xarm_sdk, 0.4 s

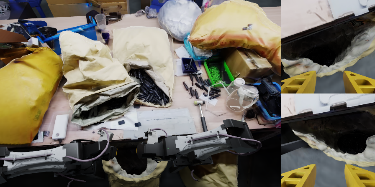R 46 -49 67, 26 41 -87, -8 -89 -44, 33. L 63 118 54, 25 -45 -86, -35 -87 35, 32. Camera -130 -25 922, 52 -4 -85, -8 -100 0
right.set_servo_cartesian([46.4, -49.0, 66.7, -153.1, -11.2, -11.0])
right.set_gripper_position(297)
left.set_servo_cartesian([62.8, 117.7, 53.5, 157.6, -22.0, -12.9])
left.set_gripper_position(289)

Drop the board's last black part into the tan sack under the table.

right.set_servo_cartesian([53.2, -76.4, 93.6, -152.6, -10.5, -10.1])
right.set_gripper_position(294)
left.set_servo_cartesian([72.4, 128.2, 95.8, 154.1, -22.9, -14.4])
left.set_gripper_position(301)
